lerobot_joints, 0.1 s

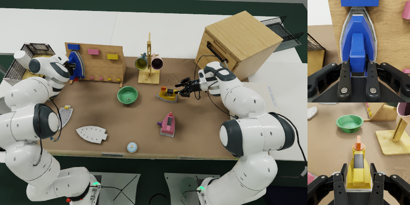R joints 15 16 -14 -120 76 115 -128, 582 -160 116, 10 85 -52, 99 -12 0, 49. L joints 11 16 -3 -113 -43 166 54, 725 554 155, 67 -4 -74, -6 -100 0, 29. Camera -28 -24 1046, 48 1 -88, 3 -100 1
{"right_j1.pos": 14.9, "right_j2.pos": 15.5, "right_j3.pos": -13.5, "right_j4.pos": -119.7, "right_j5.pos": 75.7, "right_j6.pos": 115.1, "right_j7.pos": -127.8, "right_grip.pos": 56, "left_j1.pos": 10.9, "left_j2.pos": 15.7, "left_j3.pos": -2.6, "left_j4.pos": -113.2, "left_j5.pos": -43.3, "left_j6.pos": 165.7, "left_j7.pos": 54.1, "left_grip.pos": 33}

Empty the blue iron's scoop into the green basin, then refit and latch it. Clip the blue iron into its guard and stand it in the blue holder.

{"right_j1.pos": 14.9, "right_j2.pos": 15.5, "right_j3.pos": -13.5, "right_j4.pos": -119.7, "right_j5.pos": 75.7, "right_j6.pos": 115.1, "right_j7.pos": -127.8, "right_grip.pos": 57, "left_j1.pos": 10.9, "left_j2.pos": 15.6, "left_j3.pos": -2.6, "left_j4.pos": -113.8, "left_j5.pos": -43.1, "left_j6.pos": 165.7, "left_j7.pos": 54.0, "left_grip.pos": 67}
